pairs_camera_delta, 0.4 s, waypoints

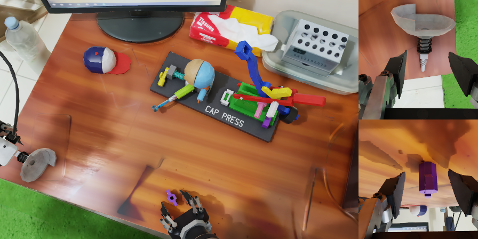R -17 189 810, -37 -35 86, -85 51 -16, 49. L -376 75 763, 5 33 94, -49 83 -27, 49. Camera 842, 0 -31 -95

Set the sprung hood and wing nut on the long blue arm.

R: position x=-1 y=-1 z=+0 rotation rx=-0.1 ry=-0.3 rz=+0.2 grip=-42 | L: position x=+0 y=+0 z=+0 rotation rx=-0.2 ry=+0.3 rz=-0.7 grip=+1
